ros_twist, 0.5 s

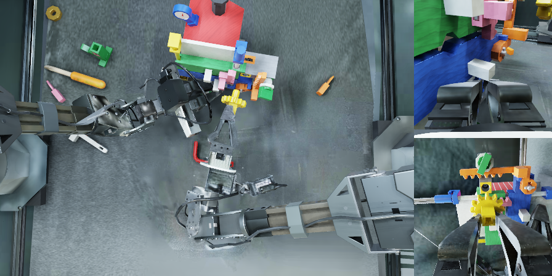R 94 -39 160, 97 -26 1, 2 2 -100, 15. L 163 -23 65, 35 -91 -21, -93 -36 0, 0. Camera 2 -2 719, 8 1 -100, -1 -100 -1

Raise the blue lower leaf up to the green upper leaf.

right_twist: {linear: {x: 0.000, y: 0.000, z: 0.000}, angular: {x: 0.00, y: 0.00, z: 0.00}}
right_gripper: {position: 0.000}
left_twist: {linear: {x: -0.001, y: -0.002, z: 0.003}, angular: {x: 0.00, y: 0.00, z: 0.00}}
left_gripper: {position: 0.000}
